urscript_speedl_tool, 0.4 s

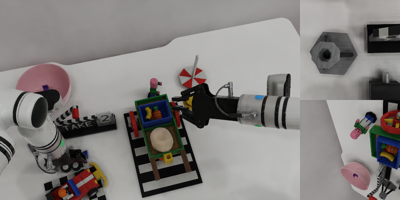R 61 587 298, -84 45 32, 4 62 -78, 14. L -207 770 217, 0 100 0, 98 0 19, 59. Camera 804, 0 89 46, 100 0 0

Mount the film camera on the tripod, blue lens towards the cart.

speedl(in_tool([0.000, 0.000, 0.000, 0.00, 0.00, 0.00]), a=5) # right
rq_move(199) # right
speedl(in_tool([0.000, 0.000, 0.021, 0.00, 0.00, 0.00]), a=5) # left
rq_move(1) # left
